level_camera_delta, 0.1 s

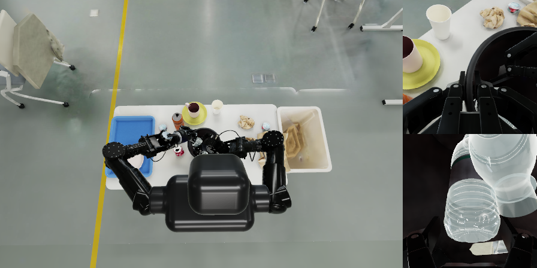R -20 1174 310, -48 80 36, -58 2 -82, 72. L -31 1142 365, 61 67 42, 65 -11 -75, 15. Camera 1375, 0 96 29, 100 0 0

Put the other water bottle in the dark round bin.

R505489496500501500499 L500500500500500500497
